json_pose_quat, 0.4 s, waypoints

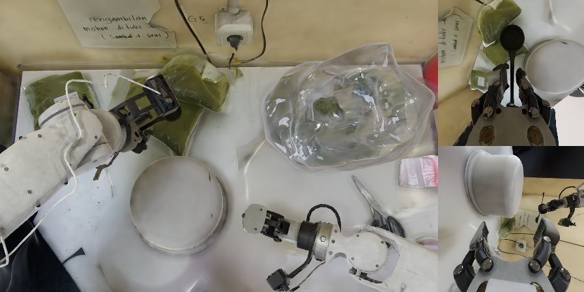R 308 -53 154, 30 91 -28, 8 27 96, 100. L 492 159 247, 34 -27 -90, -85 -50 -18, 14. Camera 223 13 1090, 26 -1 -97, -3 -100 0
{"right": {"position": [0.308, -0.053, 0.154], "rotation": [0.096, 0.123, 0.792, 0.590], "gripper": 0.100}, "left": {"position": [0.492, 0.159, 0.247], "rotation": [0.027, 0.836, -0.501, 0.223], "gripper": 0.014}}

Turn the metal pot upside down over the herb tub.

{"right": {"rotation": [0.097, 0.122, 0.792, 0.591]}, "left": {"position": [0.362, 0.103, 0.180], "rotation": [0.155, 0.739, -0.634, 0.170], "gripper": 0.000}}
